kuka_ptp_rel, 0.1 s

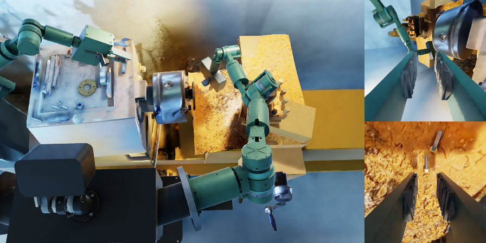R joints -41 64 48 -32 51 72 -111, 560 -392 17, 0 2 -100, 85 52 1, 23. L joints 4 77 -30 -78 -92 63 104, 451 -41 471, 0 -81 -58, 1 58 -81, 22. Camera -82 -213 1308, 33 -2 -94, -3 -100 1

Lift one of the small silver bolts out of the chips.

R: PTP_REL {A1 -0.19, A2 0.24, A3 0.12, A4 0.59, A5 -0.09, A6 -0.53, A7 -0.32}
R: GRIP(22.0)
L: GRIP(22.1)
